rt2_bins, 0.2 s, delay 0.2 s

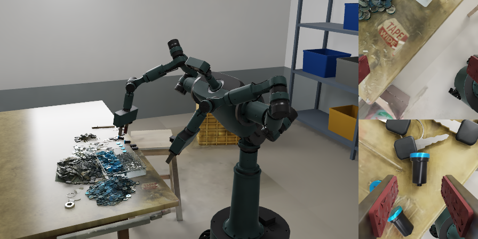R 661 -363 48, 12 -23 -97, -90 -44 0, 36. L 656 200 135, 27 -42 -87, -84 -55 0, 86. Base. Camera 1359 1428 817, -48 -81 -34, -86 51 0

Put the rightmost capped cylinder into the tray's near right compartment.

0 129 128 117 128 128 128 149 128 128 128 128 128 128 2 128 128 128
